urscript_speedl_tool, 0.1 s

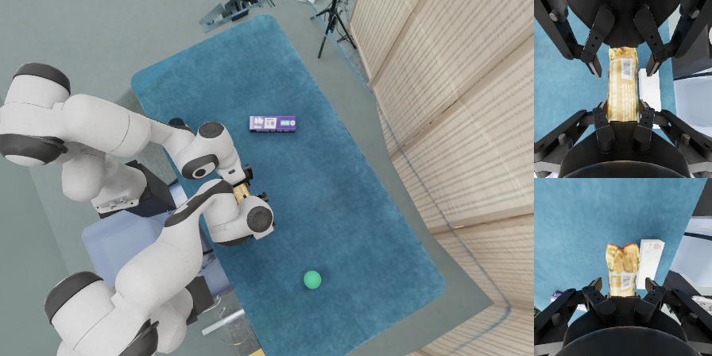R -69 1172 209, -16 94 29, -87 0 -49, 85. L -99 1182 266, 17 94 -30, -88 0 -48, 58. Camera 1318, 0 97 25, 100 0 0

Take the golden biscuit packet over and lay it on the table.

speedl(in_tool([0.002, -0.003, 0.022, 0.00, 0.00, 0.00]), a=5) # right
rq_move(0) # right
speedl(in_tool([0.000, 0.000, 0.000, 0.00, 0.00, 0.00]), a=5) # left
rq_move(81) # left
